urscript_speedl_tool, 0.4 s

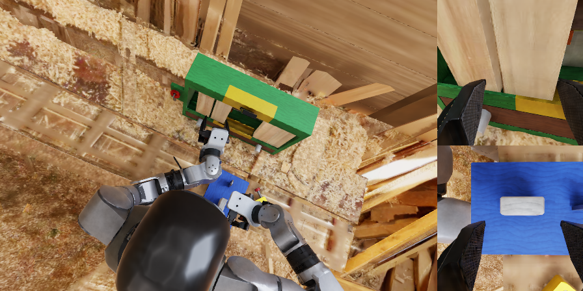R 164 771 -4, -50 85 15, 42 8 90, 63. L 120 762 266, 13 21 97, 99 6 -14, 59. Camera 857, 16 96 23, 99 -16 0

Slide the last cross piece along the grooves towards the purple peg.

speedl(in_tool([0.000, 0.000, 0.000, 0.00, 0.00, 0.00]), a=5) # right
rq_move(56) # right
speedl(in_tool([0.002, -0.065, 0.017, 0.13, 0.01, 0.00]), a=5) # left
rq_move(72) # left
